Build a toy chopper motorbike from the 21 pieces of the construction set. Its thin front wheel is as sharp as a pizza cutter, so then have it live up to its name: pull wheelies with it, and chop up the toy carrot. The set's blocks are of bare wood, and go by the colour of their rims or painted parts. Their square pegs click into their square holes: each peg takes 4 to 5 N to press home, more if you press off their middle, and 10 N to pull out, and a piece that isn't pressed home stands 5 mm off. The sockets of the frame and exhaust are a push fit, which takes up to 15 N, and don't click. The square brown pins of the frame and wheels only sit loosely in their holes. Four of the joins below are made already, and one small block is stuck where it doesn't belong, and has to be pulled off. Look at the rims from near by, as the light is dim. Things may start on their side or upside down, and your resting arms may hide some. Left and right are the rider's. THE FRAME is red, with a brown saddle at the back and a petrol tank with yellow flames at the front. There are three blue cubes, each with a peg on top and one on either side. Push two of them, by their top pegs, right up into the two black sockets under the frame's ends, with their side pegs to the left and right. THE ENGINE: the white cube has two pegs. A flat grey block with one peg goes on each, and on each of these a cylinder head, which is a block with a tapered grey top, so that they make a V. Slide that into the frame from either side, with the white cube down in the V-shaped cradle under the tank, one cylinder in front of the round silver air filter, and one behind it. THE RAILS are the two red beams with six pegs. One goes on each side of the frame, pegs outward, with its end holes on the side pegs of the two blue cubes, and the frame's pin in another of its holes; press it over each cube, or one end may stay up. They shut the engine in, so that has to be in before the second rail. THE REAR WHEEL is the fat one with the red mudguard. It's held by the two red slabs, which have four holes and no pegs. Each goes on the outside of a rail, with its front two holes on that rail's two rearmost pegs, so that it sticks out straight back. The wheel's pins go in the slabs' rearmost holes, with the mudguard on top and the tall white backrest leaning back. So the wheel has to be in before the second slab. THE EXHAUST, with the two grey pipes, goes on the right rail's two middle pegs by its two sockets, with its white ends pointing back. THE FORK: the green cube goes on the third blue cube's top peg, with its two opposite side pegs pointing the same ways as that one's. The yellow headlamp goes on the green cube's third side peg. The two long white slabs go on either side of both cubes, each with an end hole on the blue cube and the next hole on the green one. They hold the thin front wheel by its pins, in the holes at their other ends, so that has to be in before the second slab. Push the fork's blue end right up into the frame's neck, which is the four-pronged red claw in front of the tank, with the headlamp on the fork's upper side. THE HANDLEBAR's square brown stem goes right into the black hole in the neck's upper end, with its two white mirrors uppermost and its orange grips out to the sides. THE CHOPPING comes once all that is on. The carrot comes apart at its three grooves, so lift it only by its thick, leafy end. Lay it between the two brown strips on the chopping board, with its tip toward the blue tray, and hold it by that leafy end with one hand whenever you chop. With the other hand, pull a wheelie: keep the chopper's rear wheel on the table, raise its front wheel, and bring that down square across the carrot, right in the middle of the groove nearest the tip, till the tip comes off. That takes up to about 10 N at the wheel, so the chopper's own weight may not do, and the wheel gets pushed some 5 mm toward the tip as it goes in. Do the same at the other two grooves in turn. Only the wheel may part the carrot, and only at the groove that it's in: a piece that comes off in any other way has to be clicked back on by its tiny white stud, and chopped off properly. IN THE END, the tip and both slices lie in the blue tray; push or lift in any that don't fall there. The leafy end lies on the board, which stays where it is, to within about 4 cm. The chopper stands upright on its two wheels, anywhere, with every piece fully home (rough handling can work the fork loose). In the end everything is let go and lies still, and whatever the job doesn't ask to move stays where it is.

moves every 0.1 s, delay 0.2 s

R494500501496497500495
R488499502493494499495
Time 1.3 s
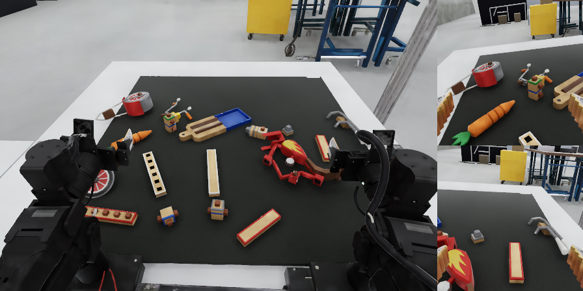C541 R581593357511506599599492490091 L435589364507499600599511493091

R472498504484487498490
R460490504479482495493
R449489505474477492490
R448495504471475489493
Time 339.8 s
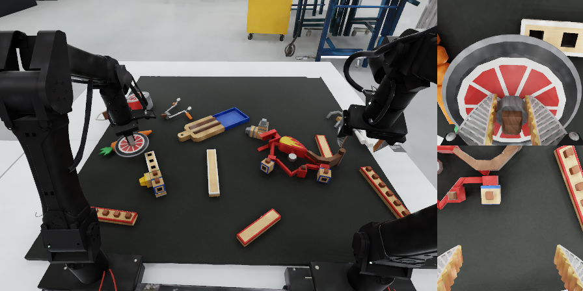C541 R584595355508597523596499472070 L430624395500599512543511411022

L499507487494503500490
L500507487494502500490
L500507487494502500490
L499506487494502500490
L499507487494502500490
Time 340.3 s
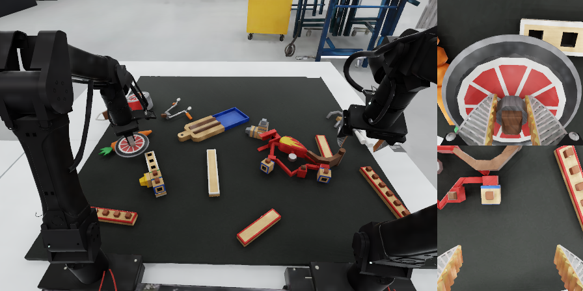C541 R584595355508597523596499472070 L430624395500599512542511410022

L500506487494502500490
L500507487494502500490
L499506487494502500490
L500506487494502500490
L500507487494502500490
L499507487494502500490
L500506487494502500490
L499506487494502500490
L500506487494502500490
L500507487494502500490
L500507487494502500490
L499506487494502500490
L499506487494502500490
L500507487494502500490
L500507487494502500490
L499506487494502500490
L506507489493502500490
L512507492493502500490
L520507495493503500490
L521505498493502499490
L517502498494501499490
L513501495493500499490
L511503491492499500490
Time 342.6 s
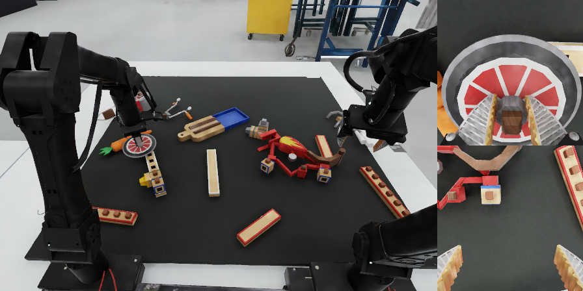C541 R584595355508597523596499472070 L437626398500599511539510408022

L510503491492499500490
L510503489492500500490
L508503489492500500490
L504502488492499500490
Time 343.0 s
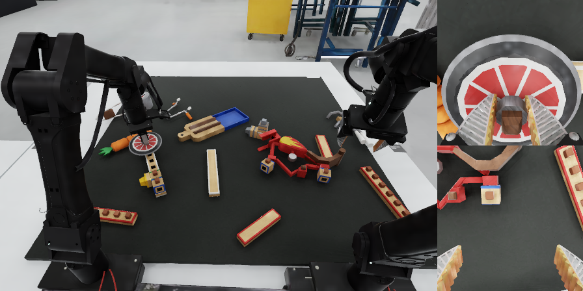C541 R584595355508597523596499472070 L441626399501599511538510408022

L502505488492499500490
L501507487492499500490
L501507487492500500490
L501505488493500500490
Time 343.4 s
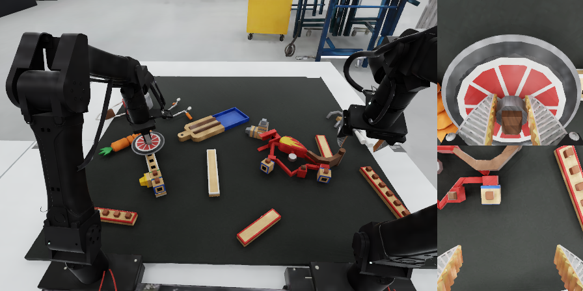C541 R584595355508597523596499472070 L442627400501599510539509408022

L501504488493500500490
L500503488494500500490
L500503488494500500490
L500503488494500500490
L500503488494500500490
L500503488494500500490
L500503488494500500490
L500503490494500500490
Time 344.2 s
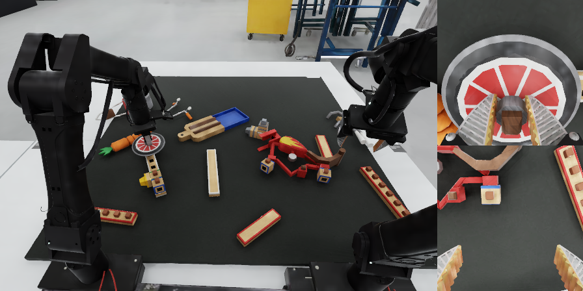C541 R584595355508597523596499472070 L442628399501600509539508408022

L500502493496500500490
L500501496
hold
hold
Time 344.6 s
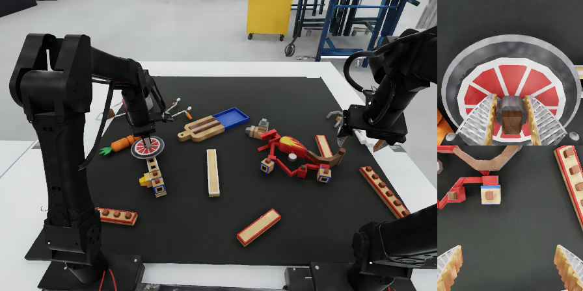C541 R584595355508597523596499472070 L442629397500600505539504408022

hold
hold
hold
hold
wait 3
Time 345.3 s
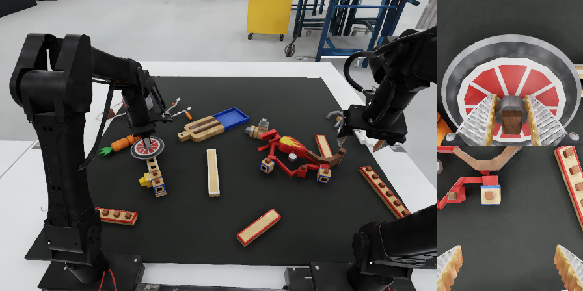C541 R584595355508597523596499472070 L442628397500600504539504408022

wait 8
L500502499499500500490
L500504499
L500506499498500500490
L499509498
L499511497497500500490
L499512497496500500490
L499513496496500500490
L499513496496500500490
L499512496496500500490
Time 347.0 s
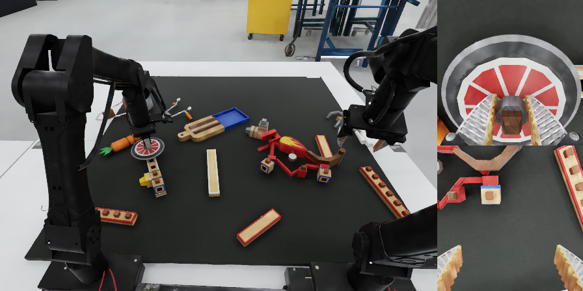C541 R584595355508597523596499472070 L442630396500600502539502408022

L499512496496500500490
L499513496496500500490
L499514496496500500490
L499516494495500501490
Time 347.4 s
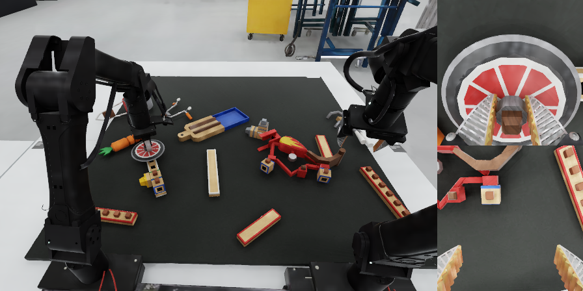C541 R584595355508597523596499472070 L442631396500600501539501408022

L499517492495500501490
L499515492495500500490
L499516490495500500490
L498518488494500501490
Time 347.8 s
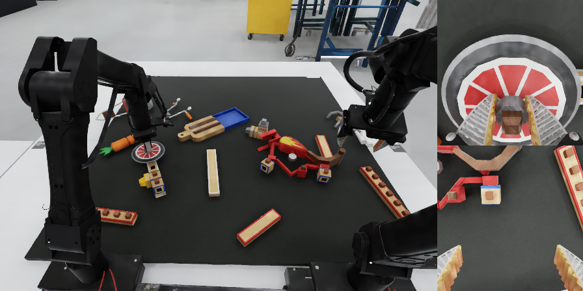C541 R584595355508597523596499472070 L442633396500600499539499408022

L498519488493500501490
L498521485492500501490
L498523484491500501490
L498524483491500501490
L500500500500500500490
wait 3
L500501500500500500514
L500501500500500500512
L500501499500500500510
hold
hold
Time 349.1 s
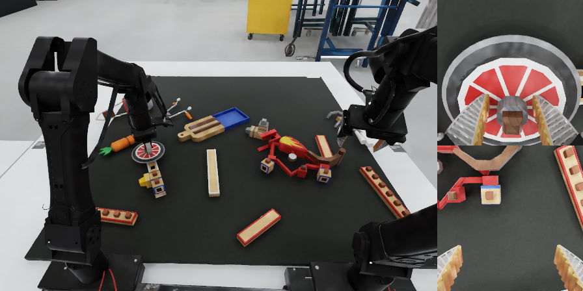C541 R584595355508597523596499472070 L442633396500600499539499408033

hold
L500498499
L500495500
L502484499500499500500
L504473499500498500500
L513458494500491500500
L522445488500485500500
L535437480500475500500
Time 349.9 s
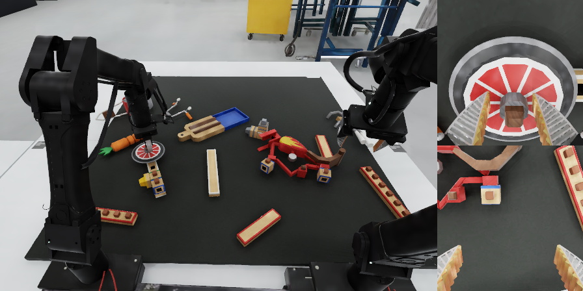C541 R584595355508597523596499472070 L443628397500600499541499409033

L543435473500468500500
L550447466499459500500
L553458462497453500500
L555479462497448500521
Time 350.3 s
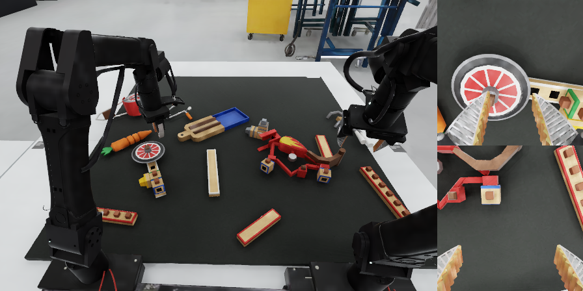C541 R584595355508597523596499472070 L459610393501600502560501420033

L555493465498445500521
L553512468499445500511
L551527472500445500500
L544542477500450500500
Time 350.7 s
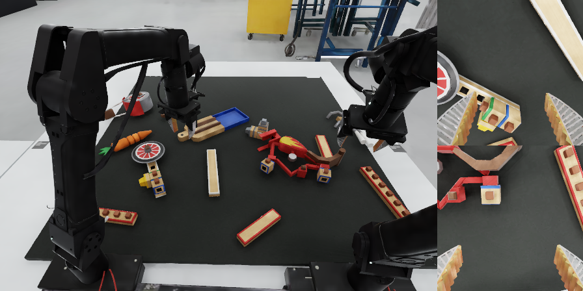C541 R584595355508597523596499472070 L480606381501600500589500454053

L541551485502455499500
L530548495502465499500
L522542500502473499500
L512527505503482498500
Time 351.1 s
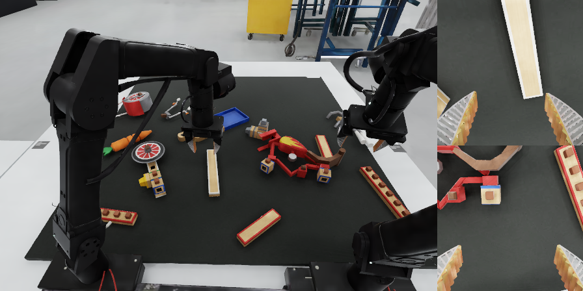C541 R584595355508597523596499472070 L492616373500600499599500488053

L505517505503489499500
L502513504502494500500
L500511503
L499511501
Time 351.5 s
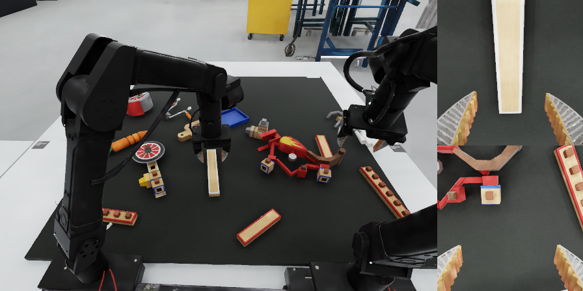C541 R584595355508597523596499472070 L497622373502600501600498507053

L498511501
L498511501
L498511501
L498511501
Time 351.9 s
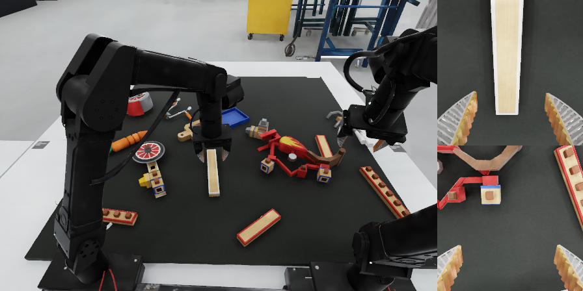C541 R584595355508597523596499472070 L497622373502600501600498508053

L498511501
L497510500
L497508500
L498504501
L499502502
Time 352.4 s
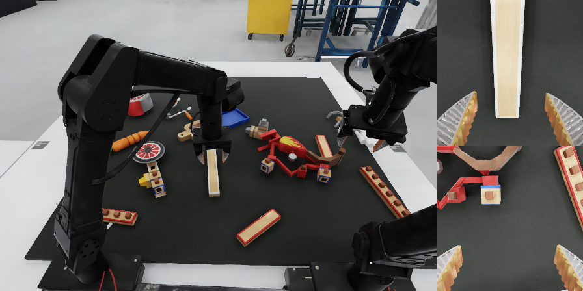C541 R584595355508597523596499472070 L497624373501600501600499508053

L498502501
L498502501
L498502501
L498501501
L498501501
L498501501
L498501501
L498501501
L498501500
hold
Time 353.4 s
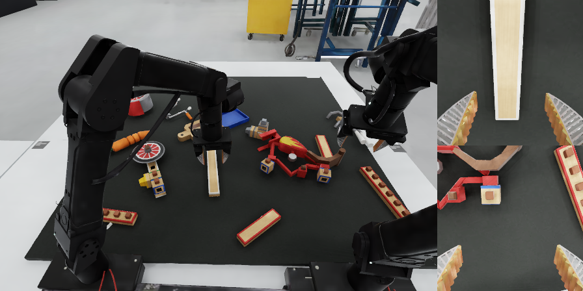C541 R584595355508597523596499472070 L497624373501600501600499508053

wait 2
L499504500
L499507499
L499515499
L499521500
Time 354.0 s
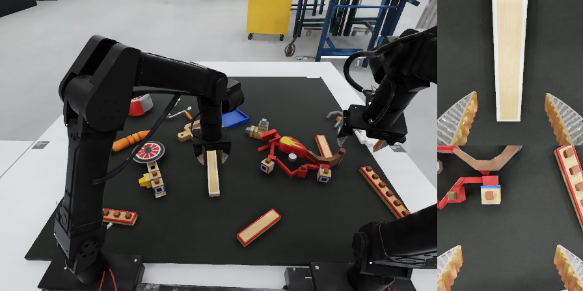C541 R584595355508597523596499472070 L497625373501600501600499508053

L500525501
L502524502
L503516504
L503513504
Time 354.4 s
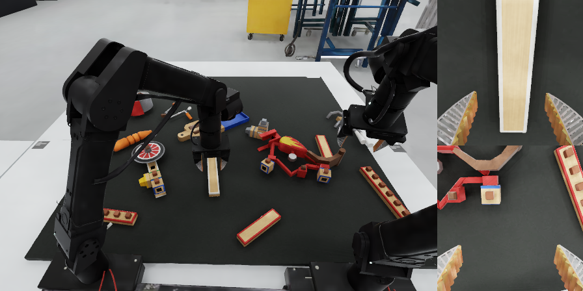C541 R584595355508597523596499472070 L495632372499600500600501508053

L503512504
L502512503501501499500
L502512502
L501510502
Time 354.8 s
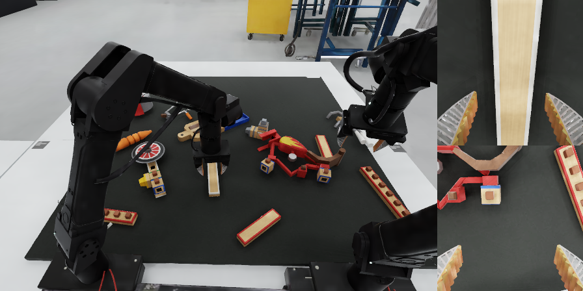C541 R584595355508597523596499472070 L496636372500600501600500508053

L501510502
L501508502
L501507502
L500506501
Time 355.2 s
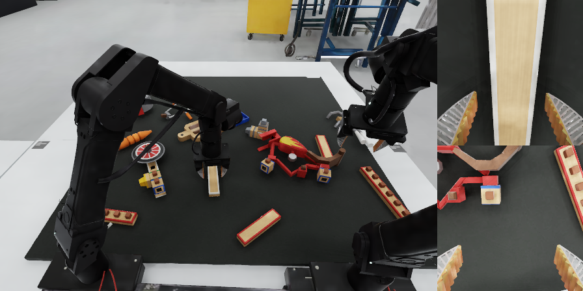C541 R584595355508597523596499472070 L496639373500600501600500508053

L500504501
L500503501
L500502501
hold
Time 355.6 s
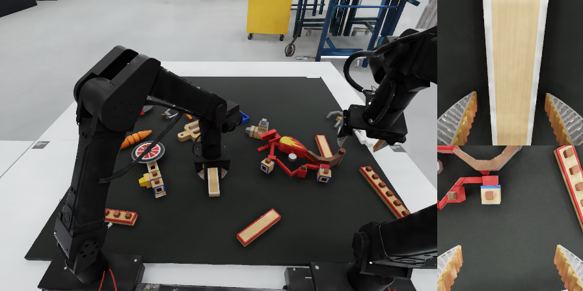C541 R584595355508597523596499472070 L496641373500600501600500508053

hold
hold
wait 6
L500500500500500500460
L500500500500500499460
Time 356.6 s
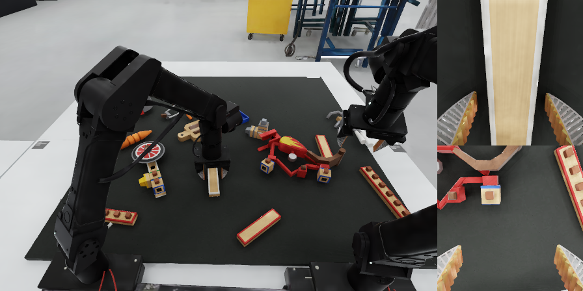C541 R584595355508597523596499472070 L496641373500600501600499508053

L500500500500500500467
L500500500500500500471
L500500500500500500471
L500500500500500500471
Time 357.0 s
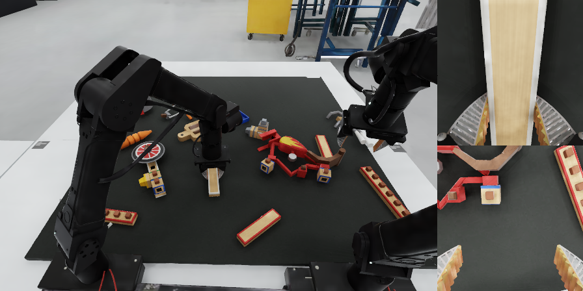C541 R584595355508597523596499472070 L496641373500600501600499508031

L500496500
L500492500
L495480501500499499490
L491467503
L473457507501494499490
L458447511502491498490
L440444518504486496490
L429450516503485497490
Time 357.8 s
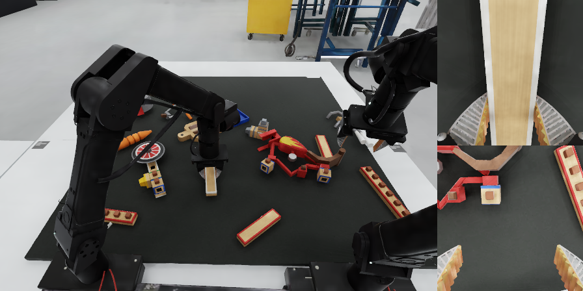C541 R584595355508597523596499472070 L493638373499600501600500509031

L424460511502485499490
L427464509502486499490
L438471505502489499490
L447474504502491498490
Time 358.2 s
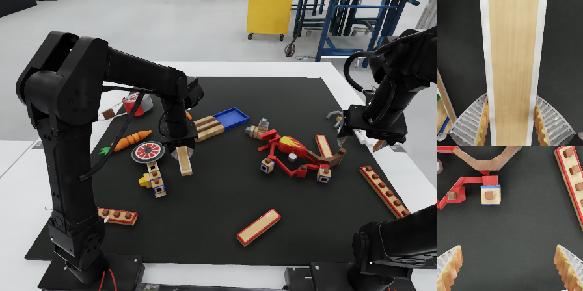C541 R584595355508597523596499472070 L468625382501600505595497530031

L467486500502495498490
L482494498
L495497496
L500495501503500498490
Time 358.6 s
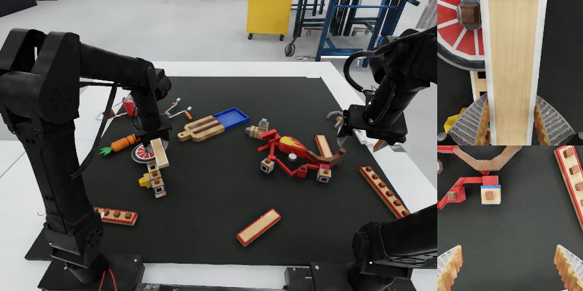C541 R584595355508597523596499472070 L453623384500600505592498539031

L502491504505500497490
L503490505505500497490
L502489504504500497490
L502488505504500497490
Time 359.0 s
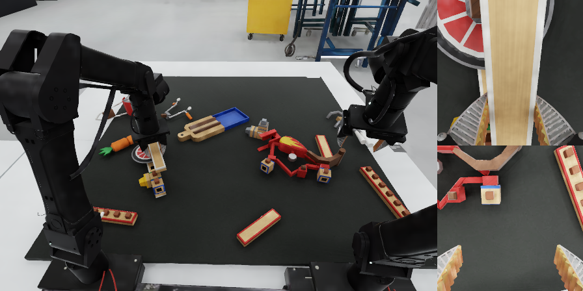C541 R584595355508597523596499472070 L453625383500600504593499538031

L502488505504500497490
L502488505504499497490
L502488505504499497490
L502488505504499497490
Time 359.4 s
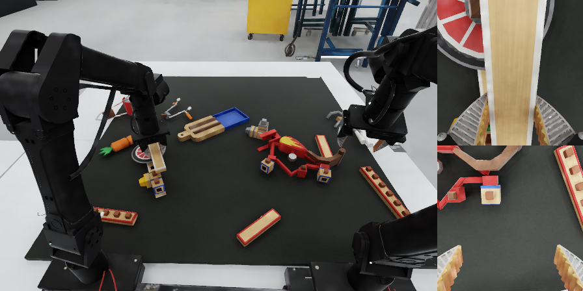C541 R584595355508597523596499472070 L453625383500600504593499537031

L502488504504499497490
L502488504504499497490
L502488505504499497490
L502488505504499497490
L503488505504499497490
L502488505504499497490
L502488505504499497490
L502488504504499497490
L502488505504499497490
L502488505504499497490
L503488505504499497490
L502488505504499497490
L502488505504499497490
L502488505504499497490
L502488505504499497490
L502488505504499497490
L502488504504499497490
L502489504504499498490
L502491504503499498490
L502495503
L502495503
L502495503
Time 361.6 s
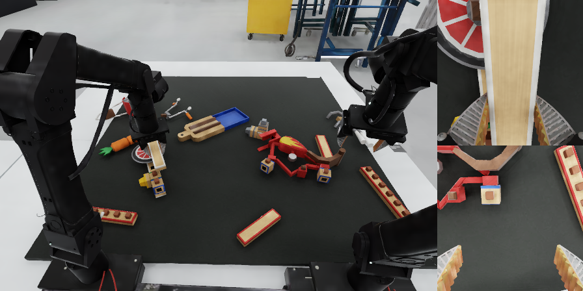C541 R584595355508597523596499472070 L453623383500600506593497537031

L501496495
L500496487500499499490
L499497486
L500498485
L500500484
L500501483498499500490
L501499487
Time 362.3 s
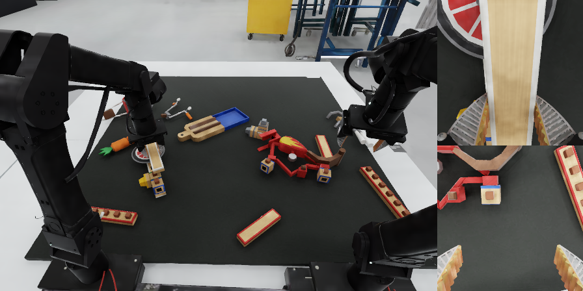C541 R584595355508597523596499472070 L452623379500600506593498537031

L501499489
L501500488
L501502488
L502504491
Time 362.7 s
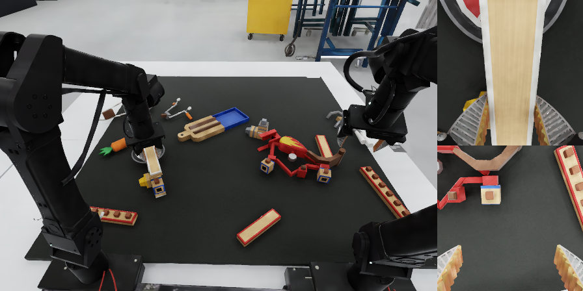C541 R584595355508597523596499472070 L451623376500600505593498538031

L503505494
L504503497
L504501498
L504500498
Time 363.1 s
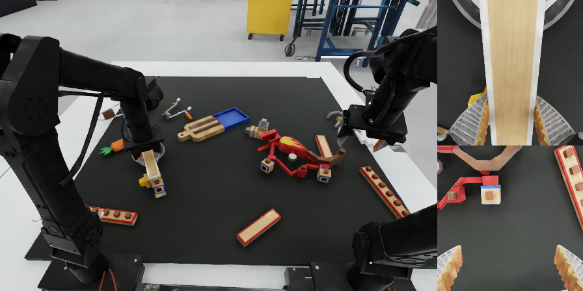C541 R584595355508597523596499472070 L450624374500600504592499538031

L504500498
L504499498
L504499497
L504499497
L504499497
L504499497
L504499498
L503500498
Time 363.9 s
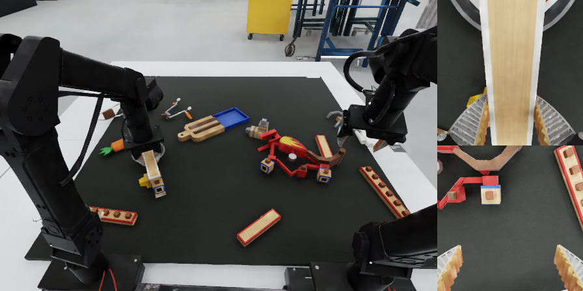C541 R584595355508597523596499472070 L450624374500600505592498538031

L502500499
hold
hold
hold
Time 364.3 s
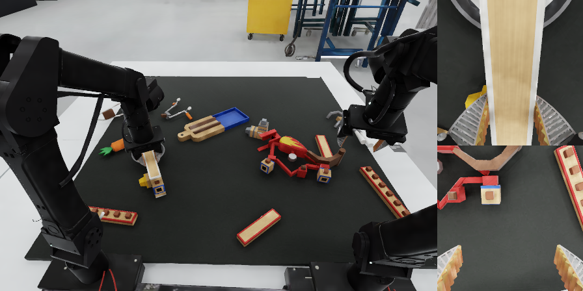C541 R584595355508597523596499472070 L451624374500600505592498539031

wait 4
L502500499499500499490
L503500499
L503500499
L502500499
hold
hold
hold
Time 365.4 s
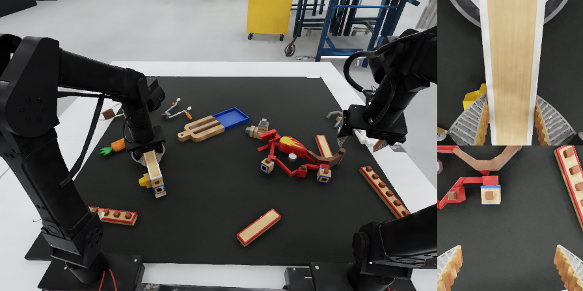C541 R584595355508597523596499472070 L451624373500600505592498539031

hold
hold
hold
hold
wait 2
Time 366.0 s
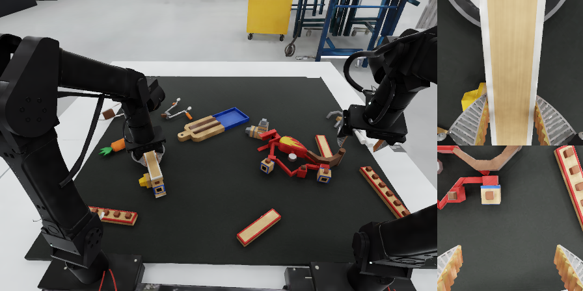C541 R584595355508597523596499472070 L452624373501600505592497539031

hold
L499500500498500500490
hold
hold
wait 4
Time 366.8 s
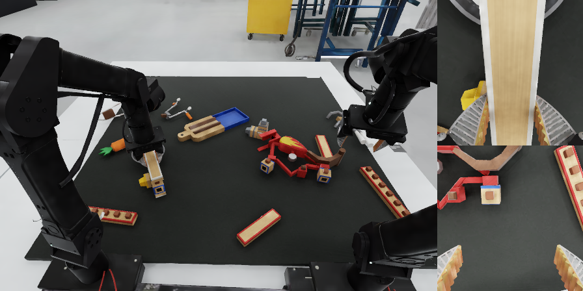C541 R584595355508597523596499472070 L452624373501600504592497539031

L499502500
L499502500
hold
hold
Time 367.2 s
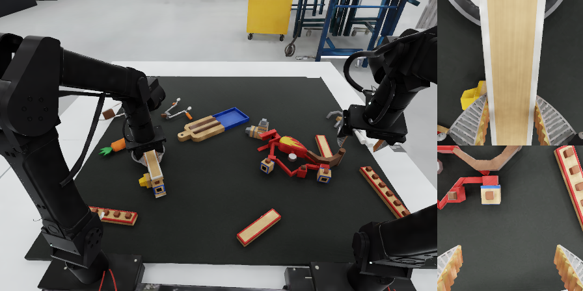C541 R584595355508597523596499472070 L452624373501600503592498539031

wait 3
L498500500
L497501501
L497500501
L497500501
hold
hold
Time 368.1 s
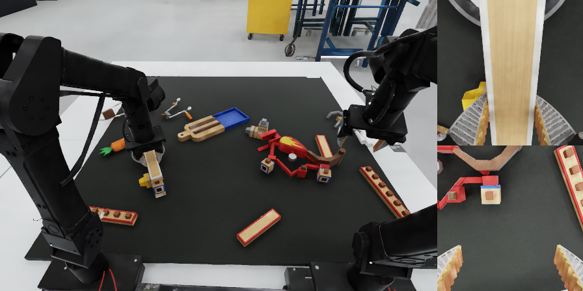C541 R584595355508597523596499472070 L452624373501600503592498538031

hold
hold
hold
hold
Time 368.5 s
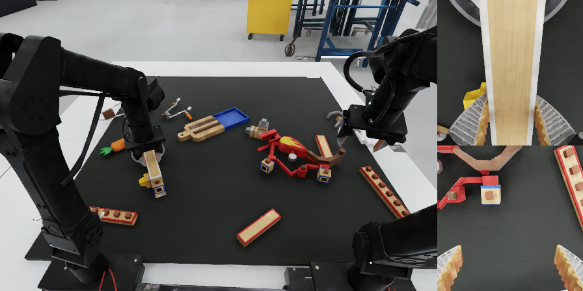C541 R584595355508597523596499472070 L451624373501600503592498538031

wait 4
L500502499
L500505499498500500490
L499507498
L499508498497500501490
L500507498497500501490
L500508498497500501490
L500507498
